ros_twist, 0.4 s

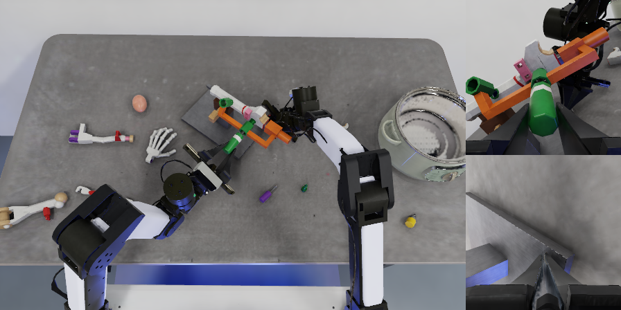R 534 -95 22, 34 63 -70, -34 -61 -72, 0. L 391 1 142, 79 -61 -1, -53 -68 -51, 23. Camera -1 4 928, 43 -2 -90, 0 -100 2

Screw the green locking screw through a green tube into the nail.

right_twist: {linear: {x: 0.000, y: 0.000, z: 0.000}, angular: {x: 0.00, y: 0.00, z: 0.00}}
right_gripper: {position: 0.000}
left_twist: {linear: {x: -0.004, y: 0.002, z: 0.001}, angular: {x: 0.13, y: -0.11, z: -0.02}}
left_gripper: {position: 0.000}
